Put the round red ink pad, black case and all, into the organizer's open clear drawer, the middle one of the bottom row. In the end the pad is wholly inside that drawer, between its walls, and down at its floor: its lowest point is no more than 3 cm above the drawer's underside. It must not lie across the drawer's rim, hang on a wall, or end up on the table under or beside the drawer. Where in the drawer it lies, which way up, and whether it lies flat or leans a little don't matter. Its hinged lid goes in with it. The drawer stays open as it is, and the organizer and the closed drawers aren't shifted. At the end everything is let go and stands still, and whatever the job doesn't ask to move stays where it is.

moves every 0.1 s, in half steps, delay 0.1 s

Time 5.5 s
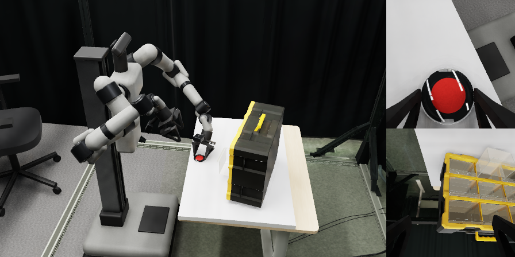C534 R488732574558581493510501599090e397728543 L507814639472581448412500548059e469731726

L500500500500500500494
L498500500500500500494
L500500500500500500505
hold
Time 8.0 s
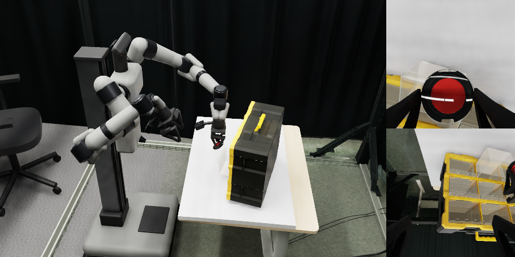C534 R488732574558581493510501599090e397728543 L529780621499600491509509599059e489713702

L532492481507520485500e512482459
L534488475505522485500e511482453
L522482480501514492500
L515494484501510494500
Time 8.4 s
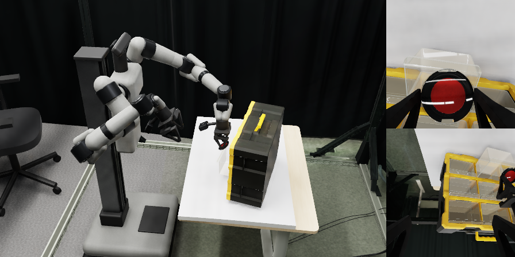C534 R488732574558581493510501599090e397728543 L535778618506600495522504598059e491711695

L517500488501510494500
L517498486501510494500
L513498485499508494500
L513498487499508494500
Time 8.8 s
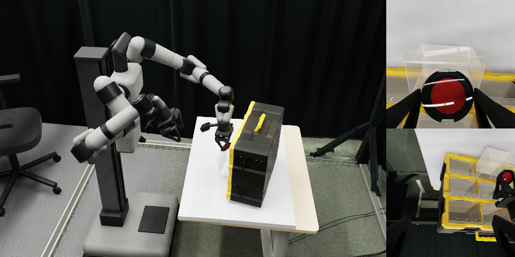C534 R488732574558581493510501599090e397728543 L538779616510599496529501596059e491711691

L511498491500508496500
L511500491502506498500
L511500491502506496500
L509498491500506496500
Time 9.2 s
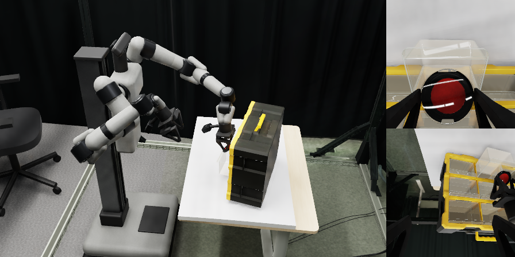C534 R488732574558581493510501599090e397728543 L540779615512599497533499595059e492711688

L503496494
L502498498
hold
hold
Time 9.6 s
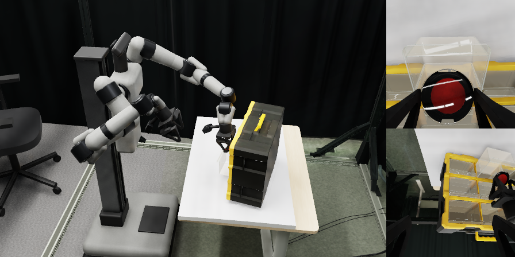C534 R488732574558581493510501599090e397728543 L540779614513599496535499594059e492711687

hold
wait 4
L506506495500498504500
L510514495503498506500
L510530495503496506500
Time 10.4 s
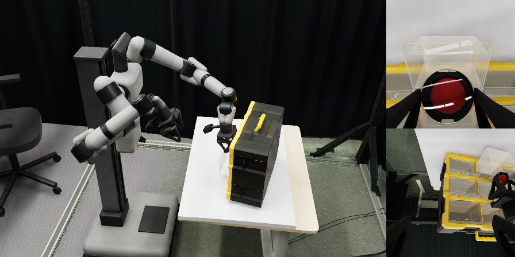C534 R488732574558581493510501599090e397728543 L541779614512599497534499594059e492712685

L503540492503498508500
L499552494501498506500
L498550496
L496540498
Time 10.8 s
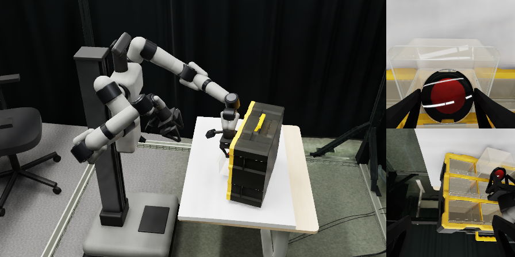C534 R488732574558581493510501599090e397728543 L543789614509600498533499595059e492715679

L498528496
L500524498
L500522500
L498522498
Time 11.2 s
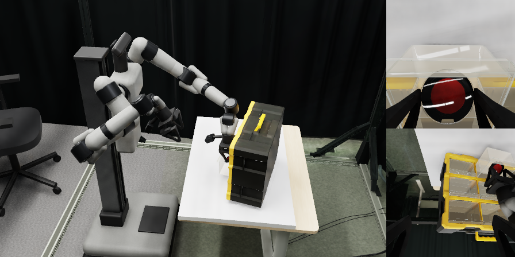C534 R488732574558581493510501599090e397728543 L542794613509600498533499594059e492718678

L500514500
L500510498
L502510500
L500510500
